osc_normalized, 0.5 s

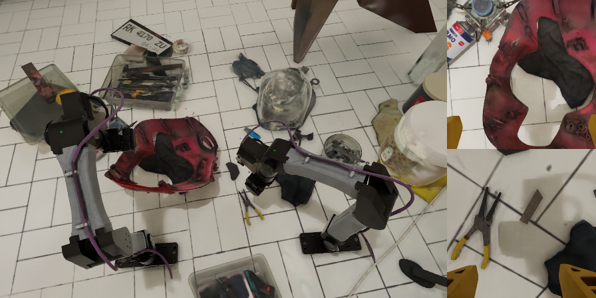R 194 -86 127, 13 6 -99, 67 -74 5, 59. L 274 359 310, 46 1 -89, 3 -100 0, 93. Camera -164 49 984, 50 -2 -87, -7 -100 -2

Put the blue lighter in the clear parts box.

[0.372, -0.042, -0.001, 0.025, -0.030, 0.011, -0.26, 0.000, 0.000, 0.000, 0.000, 0.000, 0.000, -1.00]
